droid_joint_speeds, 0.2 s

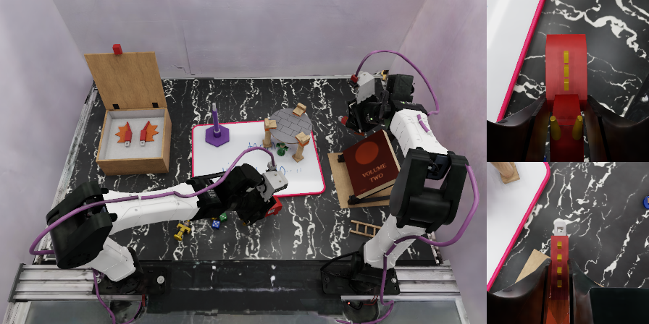R joints -10 100 75 -26 -30 -34, 440 -321 144, 63 38 -68, 55 -83 5, 17. L joints -62 88 52 -11 4 -1, 173 -38 96, 27 -63 -73, -89 -45 5, 36. Camera -168 12 930, 51 -1 -86, 0 -100 1

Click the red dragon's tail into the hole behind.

[-0.02, -0.26, -0.17, -0.50, -0.29, -0.49, 1.00, 0.31, 0.10, 0.21, -0.28, 0.54, 0.52, 1.00]
